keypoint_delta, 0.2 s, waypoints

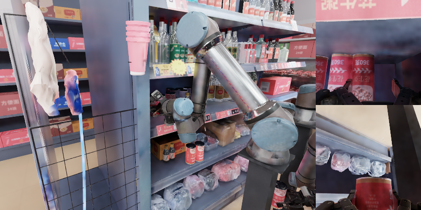R 622 730 721, -86 39 32, -35 0 -94, 65. L -23 283 924, -43 27 86, -89 0 -45, 75. Camera 702, 0 27 96, 100 1 0

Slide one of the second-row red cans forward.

R500500500486500462514500538 L491503524504505502505504499
